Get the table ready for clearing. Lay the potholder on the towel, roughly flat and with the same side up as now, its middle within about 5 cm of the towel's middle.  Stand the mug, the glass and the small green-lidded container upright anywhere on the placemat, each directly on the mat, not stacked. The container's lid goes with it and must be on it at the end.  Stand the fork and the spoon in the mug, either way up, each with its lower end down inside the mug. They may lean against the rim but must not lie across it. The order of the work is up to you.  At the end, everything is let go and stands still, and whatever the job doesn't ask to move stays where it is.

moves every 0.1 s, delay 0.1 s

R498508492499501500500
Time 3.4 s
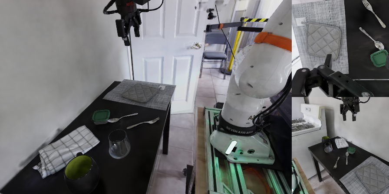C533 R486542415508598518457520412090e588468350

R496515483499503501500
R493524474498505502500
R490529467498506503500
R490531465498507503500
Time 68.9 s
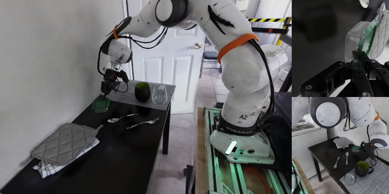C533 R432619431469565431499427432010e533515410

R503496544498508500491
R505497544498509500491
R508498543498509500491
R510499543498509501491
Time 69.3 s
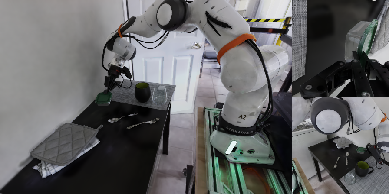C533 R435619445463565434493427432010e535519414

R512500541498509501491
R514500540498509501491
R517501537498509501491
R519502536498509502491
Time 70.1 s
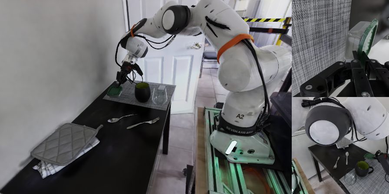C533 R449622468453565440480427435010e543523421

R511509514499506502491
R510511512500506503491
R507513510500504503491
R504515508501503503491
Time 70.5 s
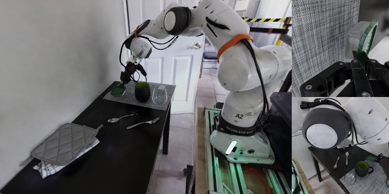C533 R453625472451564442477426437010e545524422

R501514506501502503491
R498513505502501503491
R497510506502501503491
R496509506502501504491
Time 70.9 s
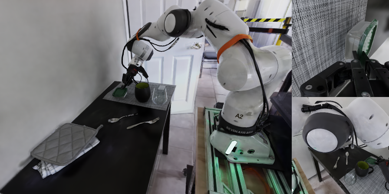C533 R455629472450564441476425438010e545526423

R497510506502501503491
R497513506502501503491
R497514505502500503491
R497513505503500503491
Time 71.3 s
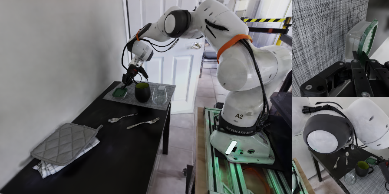C533 R454629472450564441476425439010e545527424

R498513505503500503491
R498513505503500503491
R498512505503500502491
R498512505503501502523
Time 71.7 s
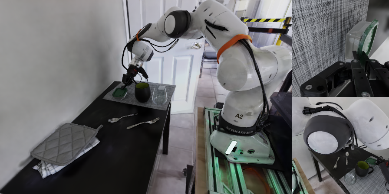C533 R454629472450563441477425438010e545528424

R498512505503501502523
R498512505503501502523
R497508502502500502513
R497501502
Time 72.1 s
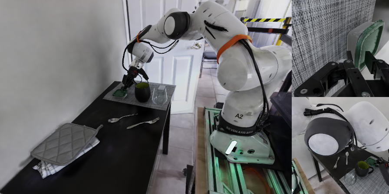C533 R455633473449564443477425437033e545529424

R496496502
R497494501
R499495500
R501497499
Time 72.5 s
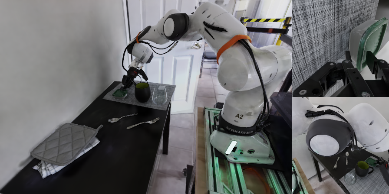C533 R453633474448564443478426436033e544529424

R502498498
R503498498
R502498498
R502498498
R502498498
R502498498
R502498498
R502499497
R502499497
R502499498
hold
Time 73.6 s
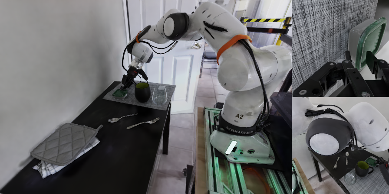C533 R454632473448564443478426436033e544529424

hold
hold
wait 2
R505491504
R510481508
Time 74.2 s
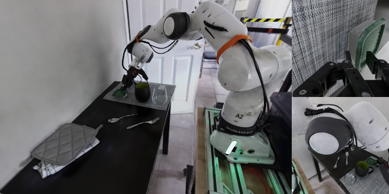C533 R454632474448564443478426436033e545528424

R513474502503496498500
R514471494506492495500
R511477477510487491500
R507485464514483488500
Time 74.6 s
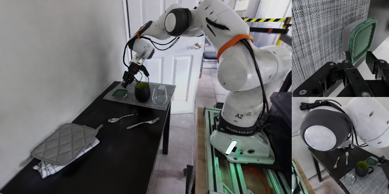C533 R457624474451567444479429433033e545522421

R504492454516481486500
R502496451518481486500
R503498452519481487500
R505498454519481487500
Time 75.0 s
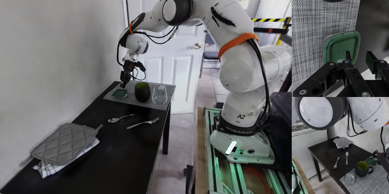C533 R456621460471579446485441421033e541510413

R506497456519481487500
R505496457519482487500
R504495458519483487500
R502495458519483487500
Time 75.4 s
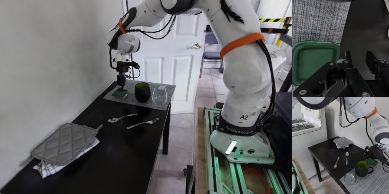C533 R456620445492589455496455411033e536500401

R501494459519483488500
R500494460519483488500
R499494461520483489500
R498494462520483489500
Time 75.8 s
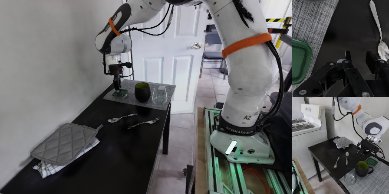C533 R457618431511595470508469405033e534494390

R497493462520483490500
R495493462519483490500
R494493463519484490500
R494493467518485491500
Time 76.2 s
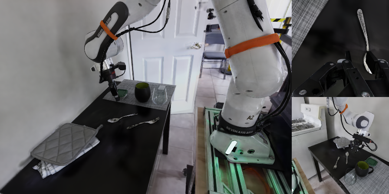C533 R457616417526596489523483404033e532489380

R495494476515488493500
R496494481512490494500
R496493486511492495500
R496493489510493495500
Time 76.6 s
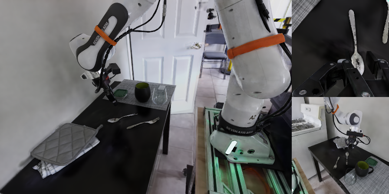C533 R457615408533594503534491406033e531488373

R494494490509493496500
R494494492508494497500
R493495494507496498500
R494495495507496498500
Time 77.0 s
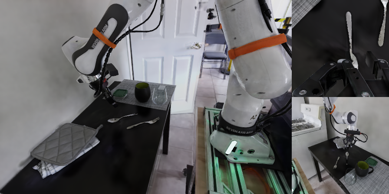C533 R457615404536593509539494408033e530488371

R493495495507496498500
R493495494507496498500
R492495494507496498500
R492496497506497499500
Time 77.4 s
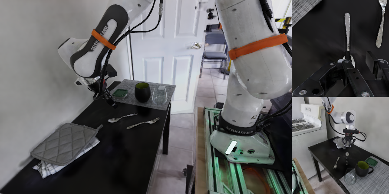C533 R457614402538591513542496409033e530488369

R492496499505498500500
R492496502504499500500
R493497503504500500500
R492497503504500501500
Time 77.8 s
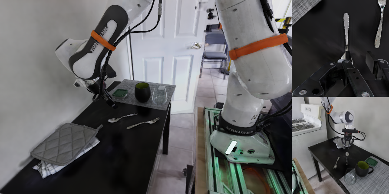C533 R457614401539591515543496410033e529487368

R492497503504499501500
R492497501503499501500
R492498500
R493499499
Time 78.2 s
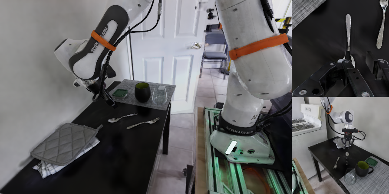C533 R456613402539591518543499410033e529487368

R495500500
R498501500
R499502500
R500503500
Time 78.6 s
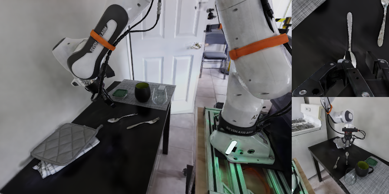C533 R455613402538591518544500410033e529488368

R500503500
R500503500
R500502500
hold
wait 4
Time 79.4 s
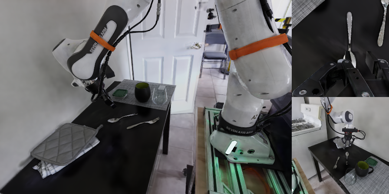C533 R455613402538591518543500410033e529488368

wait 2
R503510502
R506520504
R509532507
R511541509
R511543509
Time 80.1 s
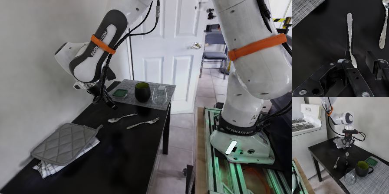C533 R457619403540590518543499410033e527490370

R511540508
R509531506
R507524505
R506518505
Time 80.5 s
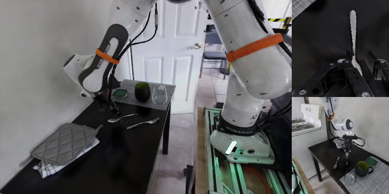C533 R460630405541590517543498410033e524494372

R506515505501500503500
R506513504501500503500
R505512504
R505511503
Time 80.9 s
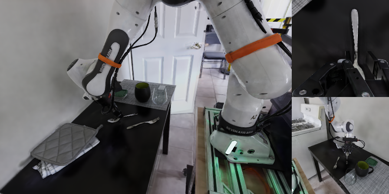C533 R461634406541590517543498410033e523495372

R505511504
R505511504
R504509504
R503507503
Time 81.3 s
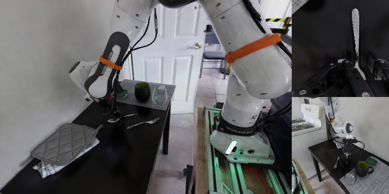C533 R462636406541590517543498410033e522496373

R502505502
R502503502
R502502502
R503501502501500502468
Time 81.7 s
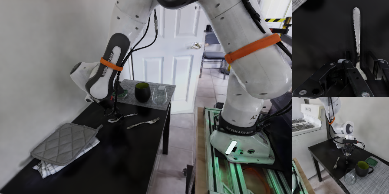C533 R462637407539590517543499410033e522496373

R503499501501500501468
R502497499501500501471
R501496498500500500480
R500496498500500500490
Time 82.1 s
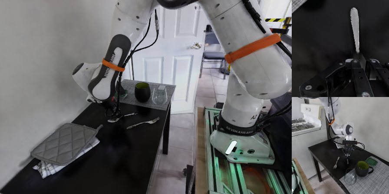C533 R463638407539591518543500410011e522496373

R500496499500500500491
R501497500500500500491
hold
hold
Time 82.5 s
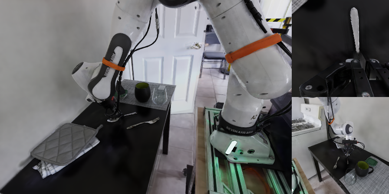C533 R463637407538591518543500410011e523495372

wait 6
R500489501
R501477502
R503469504502504502491
R507465506504508504491
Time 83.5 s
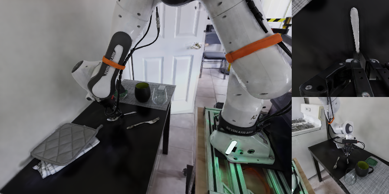C533 R462634408537591519542501409011e525493372

R511467508506514507491
R513471508508519509491
R513476508509521511491
R512480508510521512491
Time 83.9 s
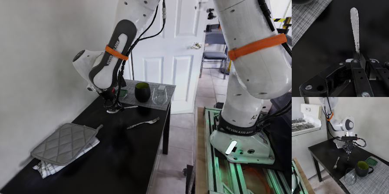C533 R464625411533592520527511404010e531487370

R512482509510521513491
R512482511511521513491
R512481512512521513491
R511480512512521513491
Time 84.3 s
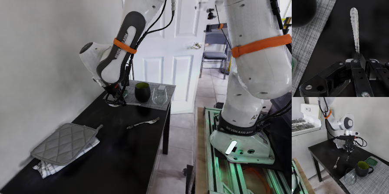C533 R467620415527594523503523403010e537482369

R511480512512521513491
R510480512511521513491
R510480512511521513491
R510480513511521513491
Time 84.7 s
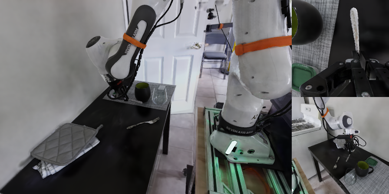C533 R470614419521593529478533408010e543478367

R510480513512521513491
R510480513512521513491
R510480512512521513491
R510480512511521514491
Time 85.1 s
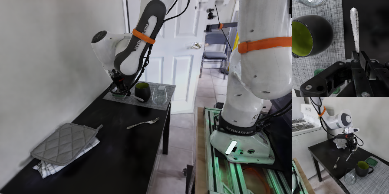C533 R473609423517592536454540421010e549475366

R509480513511520514491
R509480514511520514491
R509480514511521513491
R509480513511521513491
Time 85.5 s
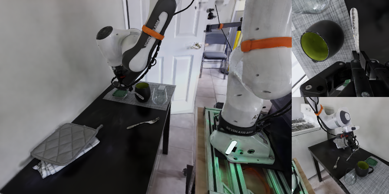C533 R476603427514589543433540438010e555473365

R509480513511521513491
R510479514512521512491
R511478515512521512491
R513478515512521511491
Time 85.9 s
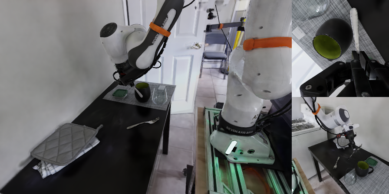C533 R478598431511586549416535459010e559471364

R513477516512522511491
R513477516512522511491
R513477516512522511491
R513477517513522511491
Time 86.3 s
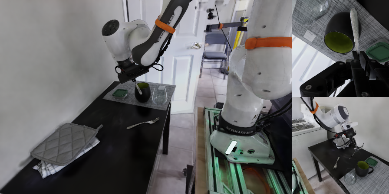C533 R481593435513582556405526483010e563470363

R513477517513522510491
R513477517513522510491
R512477517512522510491
R511476517513522511491
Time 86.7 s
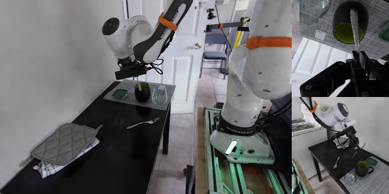C533 R485588439517577561401515507010e566469363

R509476517512520510491
R507477517512519509491
R504481514510514506491
R502484512508510504491
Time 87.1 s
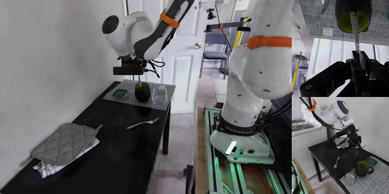C533 R489583442521574564404503528010e567469363

R500488509505506502491
R499491507504503500491
R498492506503502499491
R498492506503501498491
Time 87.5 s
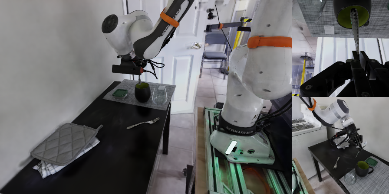C533 R489582443522573565405500532010e568469362

R498492506503501498491
R498492506503500498491
R497494505
R498497504
